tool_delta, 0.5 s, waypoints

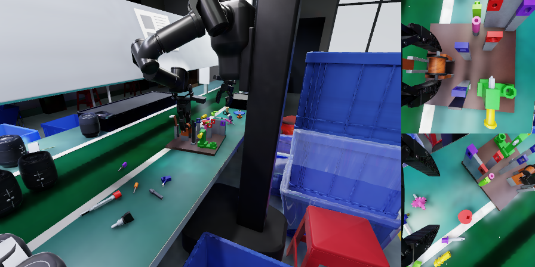R 150 377 1414, -26 95 -16, -49 0 87, 105. L -89 438 1155, 3 100 5, -29 6 -96, 68. Camera 533, 0 38 92, 100 0 0

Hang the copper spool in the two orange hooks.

R500500500500500500500 L500501517500500500459
